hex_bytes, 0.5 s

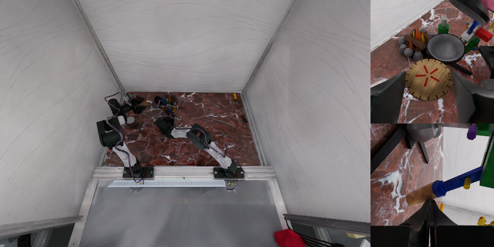R -84 906 610, 6 28 96, 5 -96 28, 0. L -301 780 629, 80 2 59, 59 1 -80, 56. Camera 964, 1 86 51, 100 -1 0

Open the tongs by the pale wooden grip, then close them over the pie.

8027F780C800800800FFF745962A2C77783D832D45
